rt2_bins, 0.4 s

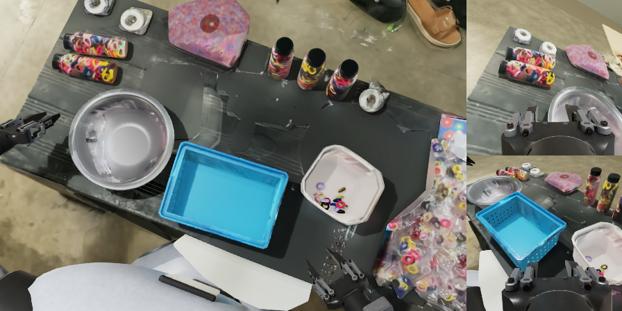R 229 -190 204, 47 57 -67, 77 -64 -1, 46. L 319 476 154, 74 -24 -63, 10 -89 44, 45. Camera 145 -35 1260, 21 8 -98, 35 -94 0

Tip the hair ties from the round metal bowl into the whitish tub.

0 128 128 128 128 128 128 125 119 135 145 128 128 128 125
